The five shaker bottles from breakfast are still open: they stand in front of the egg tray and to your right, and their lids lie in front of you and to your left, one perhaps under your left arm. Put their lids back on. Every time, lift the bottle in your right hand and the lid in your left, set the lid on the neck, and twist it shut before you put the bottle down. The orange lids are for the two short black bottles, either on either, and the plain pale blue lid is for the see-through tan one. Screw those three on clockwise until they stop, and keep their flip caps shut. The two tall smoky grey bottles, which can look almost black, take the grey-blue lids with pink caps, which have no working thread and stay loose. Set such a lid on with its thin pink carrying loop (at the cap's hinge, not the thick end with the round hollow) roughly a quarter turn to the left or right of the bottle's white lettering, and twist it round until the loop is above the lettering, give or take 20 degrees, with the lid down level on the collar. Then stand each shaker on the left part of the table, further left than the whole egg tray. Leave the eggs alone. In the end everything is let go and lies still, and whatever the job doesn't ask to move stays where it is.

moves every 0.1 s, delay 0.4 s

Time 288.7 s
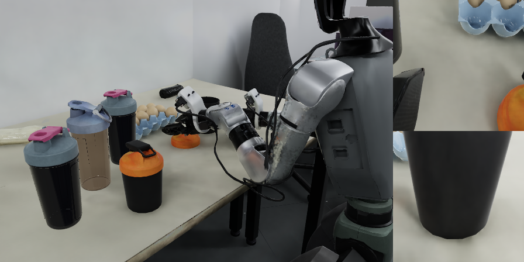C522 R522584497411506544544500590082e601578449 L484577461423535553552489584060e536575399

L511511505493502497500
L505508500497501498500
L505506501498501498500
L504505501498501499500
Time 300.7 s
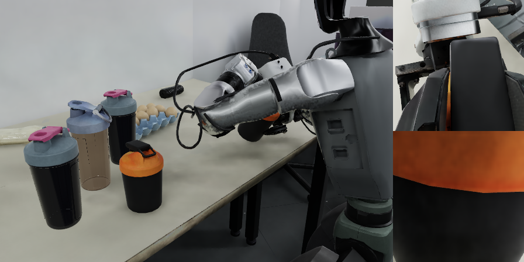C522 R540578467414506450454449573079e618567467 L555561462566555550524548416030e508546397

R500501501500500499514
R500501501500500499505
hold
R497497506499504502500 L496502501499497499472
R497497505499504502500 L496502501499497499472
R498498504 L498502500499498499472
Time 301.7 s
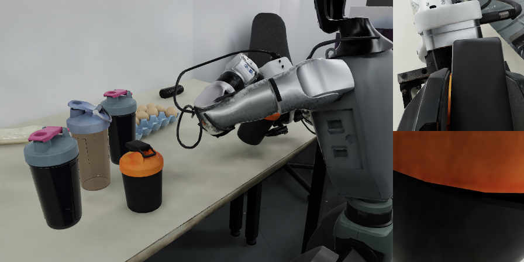C522 R541579466415507448452449572082e618567467 L556560462567555550522550416029e508546398

R497508503 L507480489
R498510503 L507478487
R498507501 L489483487497494500490
R499504500 L472489487494489500490
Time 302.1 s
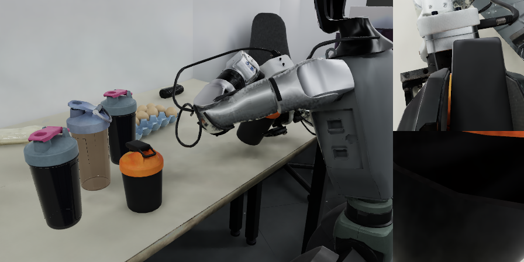C522 R540580467414507450454449573082e617568467 L556558461566555551523550416029e508545397

R500501498 L453497489490483499490
R499500498 L445501491489482497490
R499499497 L438503493489479495490
R499499498 L437503493490479495490
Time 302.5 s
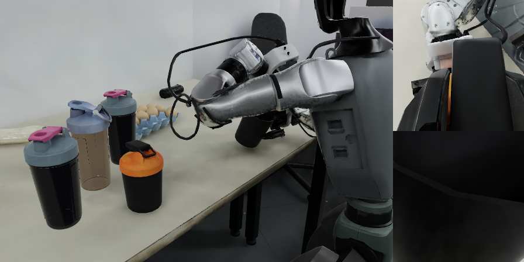C522 R540582469414507450454449573082e614569467 L555552457564556553526549417029e507541395

R500500498 L437503492491479493490
L437504492491478492490
L435505490492477491490
L435506489492476491490
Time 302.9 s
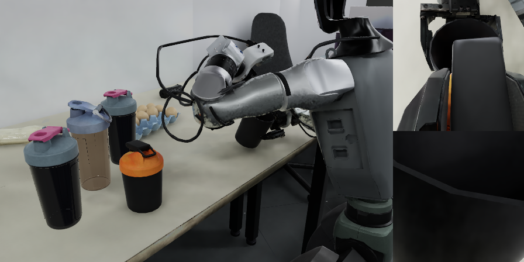C522 R540582469414507450454449573082e614569467 L536553453552563558546537419029e507537385

L434507486493475490490
L434508484493474490490
L438509482494474490490
L442510481495475490490
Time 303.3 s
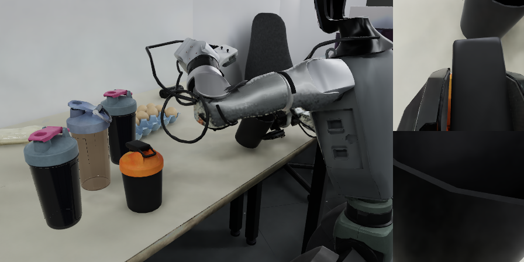C522 R540582468414506449454449572082e614569467 L515555450542565563568523430029e507536380

L452512482496478491490
L459512482497481492490
L471514485498485494490
L479515488498488496490
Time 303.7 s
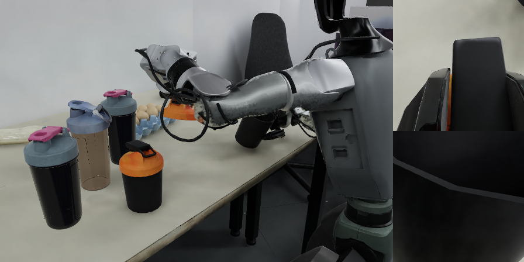C522 R540582468414506449454449572082e614569467 L493557446529566569588509454029e507535380

L489518493499493498490
L494518496501497499490
L498515497
L498509499
